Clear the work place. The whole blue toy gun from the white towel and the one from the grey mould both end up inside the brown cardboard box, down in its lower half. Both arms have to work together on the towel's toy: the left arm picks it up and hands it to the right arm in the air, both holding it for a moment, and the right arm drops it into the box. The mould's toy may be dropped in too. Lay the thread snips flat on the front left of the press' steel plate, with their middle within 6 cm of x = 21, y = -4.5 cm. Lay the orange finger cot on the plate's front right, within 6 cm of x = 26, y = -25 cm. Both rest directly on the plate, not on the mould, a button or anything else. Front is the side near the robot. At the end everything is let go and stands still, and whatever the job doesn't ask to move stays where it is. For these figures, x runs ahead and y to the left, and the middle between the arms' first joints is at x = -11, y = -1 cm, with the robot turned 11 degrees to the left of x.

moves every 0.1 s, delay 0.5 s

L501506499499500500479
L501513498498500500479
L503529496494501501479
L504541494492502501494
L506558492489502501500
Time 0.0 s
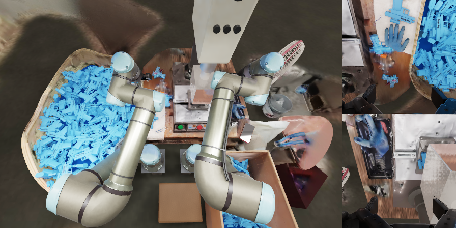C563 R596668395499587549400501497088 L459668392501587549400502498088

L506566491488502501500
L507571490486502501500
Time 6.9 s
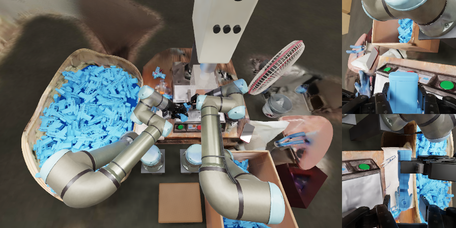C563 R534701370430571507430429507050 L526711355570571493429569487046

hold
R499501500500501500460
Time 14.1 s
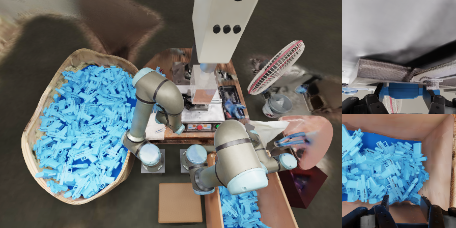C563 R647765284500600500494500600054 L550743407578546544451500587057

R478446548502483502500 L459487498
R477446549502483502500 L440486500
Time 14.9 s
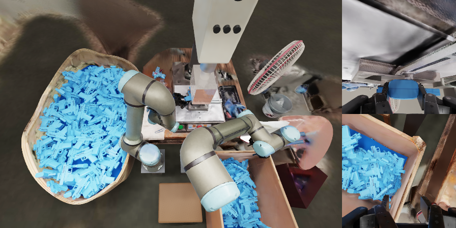C563 R632733312495600502460496592054 L533737406577546544451500587046

R449467544502480502500 L462469459498506506490
R443473540502480502500 L472470445498507507490
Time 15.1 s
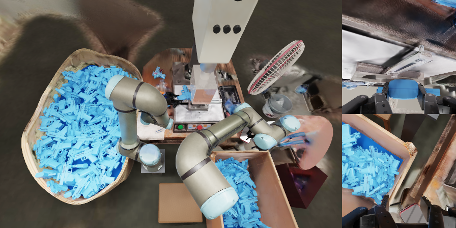C563 R626724320493600502450495586054 L520735405577546544451500587046

R440478539502480503500 L479474438498508507490
R436484536501480503500 L490480427498508507490
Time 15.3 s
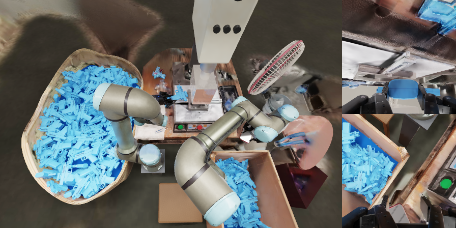C563 R621718327491600502442493581054 L511732404578546542452500588046

R434488534501481503500 L495484425498508507490
R431494529502482502500 L500488428498507506490
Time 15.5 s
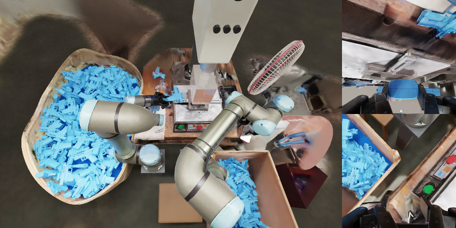C563 R611710336489599502430491571054 L502726396577550539455500589046

R429499527502482503500 L501489434498506506490
R429503524501482503500 L501492453499505504490
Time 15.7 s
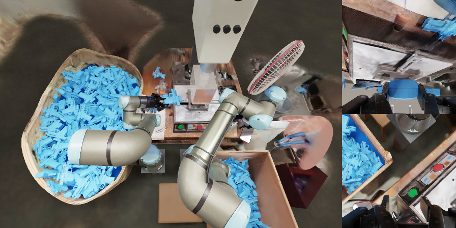C563 R600705343487599501422489562054 L497721385577554534460500591046

R429503524501482503500 L501494467499503503490
R429504523501483502500 L500497486
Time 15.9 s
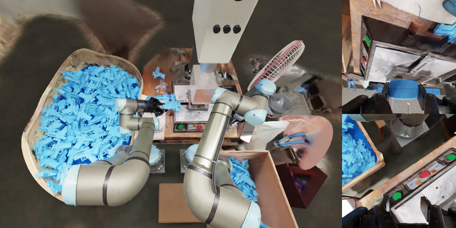C563 R588702349485599500415487552054 L496717372576558529464500593046

R429504523502483502500 L500498494
R429505523502483502500
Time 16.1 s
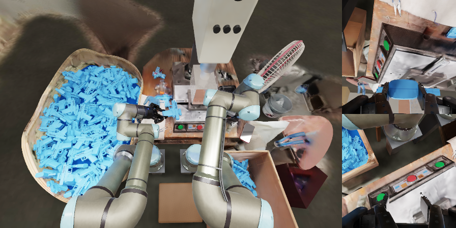C563 R579701353484599500411486544054 L496715362575561526468500595046

R428505523501483502500
R435505521501485502500
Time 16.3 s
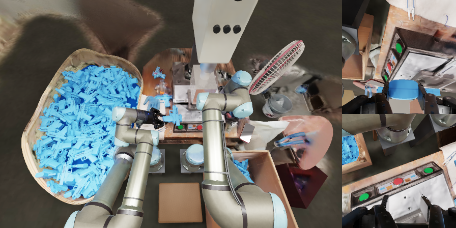C563 R562701358482598498406483531054 L497714351574564522471500596046

R442504518501486502500
R461502513501490502500
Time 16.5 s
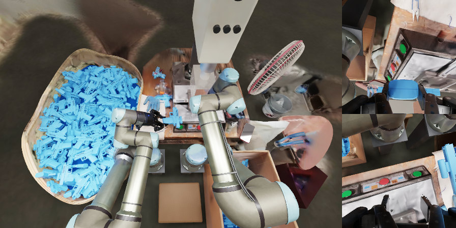C563 R553702361481598498404482523054 L497713348574564521472500596046

R473501509500493501500
R489500505
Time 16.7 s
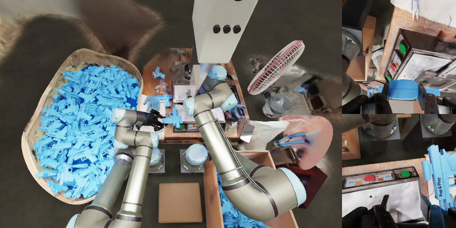C563 R540703365480598497403481512054 L497713348573564521472500596046

R494500502
hold
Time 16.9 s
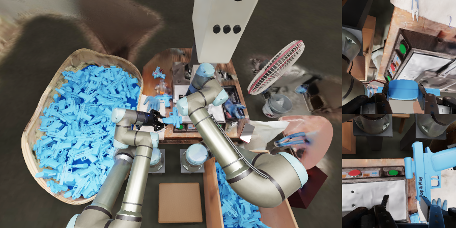C563 R527704368479598495402480502054 L497713348574564522472500596046

hold
R497507499
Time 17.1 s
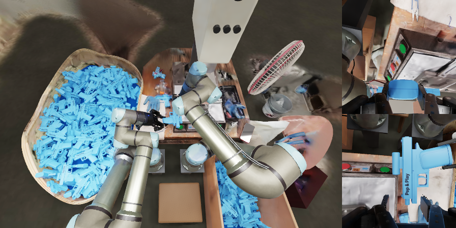C563 R518704370479597494403478495054 L497713348574564522472500596046

R495514498500500499500
R491531496499501499500
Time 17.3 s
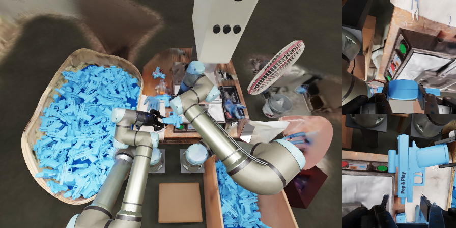C563 R516704371478597494403478492054 L497713348574564522472500596046

R489541496499501498500
R490539497
R493528498
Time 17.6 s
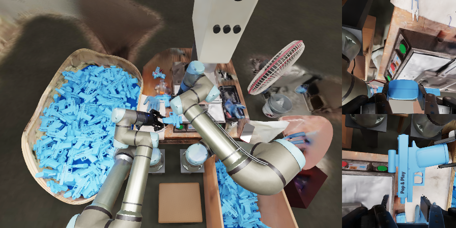C563 R515704371478597494403478492054 L497713348574564522472500596046

R497513499
R499507499
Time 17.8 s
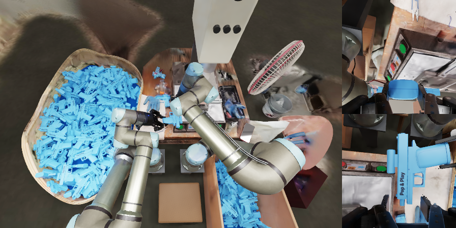C563 R514708371479598494403478492054 L497713348574564522472500596046

hold
hold
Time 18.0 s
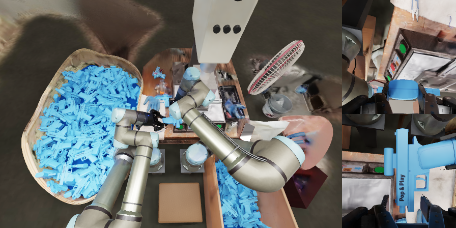C563 R513713370479598493403479493054 L497713348574564522472500596046

R500501500500500500460
R500502500500500500460
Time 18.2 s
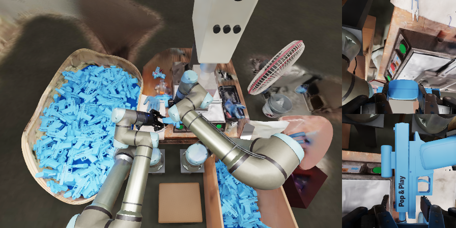C563 R511720370480598493402480493054 L497713348574564522472500596046

R500502500500500500460
R500501500500500500464
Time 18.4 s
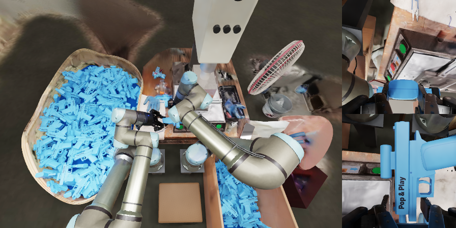C563 R511720370480598493402480493054 L497713348574564522472500596046

R500500500500500500467
R500500500500500500467
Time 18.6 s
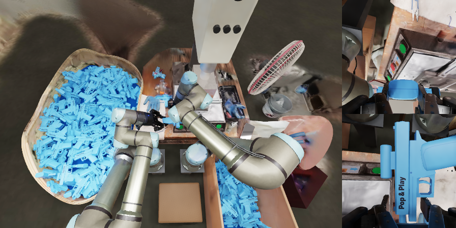C563 R511720370480598493402480493054 L497713348574564522472500596046

R500500500500500500467 L500500500500500500520
L500500500500500500520
